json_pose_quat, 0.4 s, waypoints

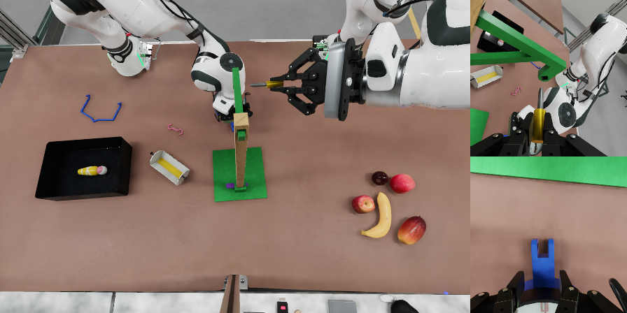R 325 5 54, 0 0 -100, 19 -98 0, 46. L 500 113 524, -37 -77 -52, -78 -4 62, 16. Camera 819 26 939, -33 -2 -94, 0 100 -2
{"right": {"position": [0.325, 0.005, 0.054], "rotation": [0.002, 0.995, 0.097, -0.001], "gripper": 0.046}, "left": {"position": [0.500, 0.113, 0.524], "rotation": [0.484, 0.717, -0.496, 0.075], "gripper": 0.016}}

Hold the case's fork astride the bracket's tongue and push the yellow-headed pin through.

{"right": {"position": [0.324, 0.003, 0.056], "rotation": [0.004, 0.995, 0.098, -0.001]}, "left": {"position": [0.499, 0.113, 0.524], "rotation": [0.485, 0.718, -0.494, 0.071], "gripper": 0.000}}
